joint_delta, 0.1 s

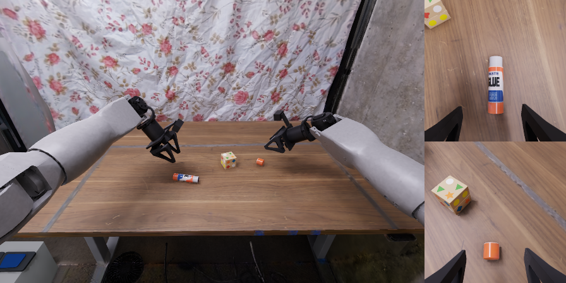R joints -65 -35 56 59 -35 -32 48, 851 -166 115, 45 65 -61, 83 -56 2, 57. L joints 80 35 -77 -50 24 3 87, 768 196 114, -9 -57 -82, -98 18 -1, 57. Torso joints -380. Base. Camera 150 59 549, 85 0 -52, 0 -100 0

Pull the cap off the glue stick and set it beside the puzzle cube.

R503501501500500499500501 L499500499500500500500501 B500500500
